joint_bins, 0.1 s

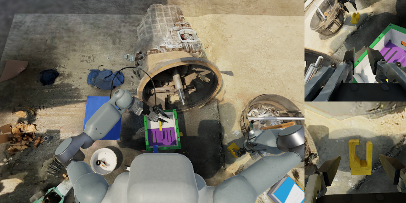R joints 27 33 -135 80 -98 13 11, 289 -509 93, -2 0 -100, -63 78 1, 72. L joints 25 -58 22 -80 -1 -23 67, 420 -54 298, -18 -80 -57, -72 50 -47, 23. Camera 7 17 1583, 38 1 -93, 2 -100 -1

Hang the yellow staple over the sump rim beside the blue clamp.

128 128 128 128 128 128 128 185 127 127 128 130 128 128 128 59
